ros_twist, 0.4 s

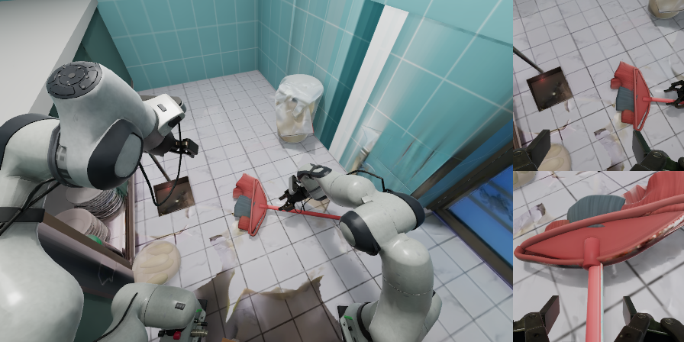R 531 -46 101, -5 69 -72, 98 -8 -15, 72. L 350 316 684, 46 -1 -89, -1 -100 0, 88. Camera -66 63 1122, 63 3 -77, 4 -100 0

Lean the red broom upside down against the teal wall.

right_twist: {linear: {x: -0.010, y: 0.106, z: -0.109}, angular: {x: 0.01, y: 0.01, z: 0.00}}
right_gripper: {position: 0.072}
left_twist: {linear: {x: 0.000, y: 0.000, z: 0.000}, angular: {x: 0.00, y: 0.00, z: 0.00}}
left_gripper: {position: 0.088}
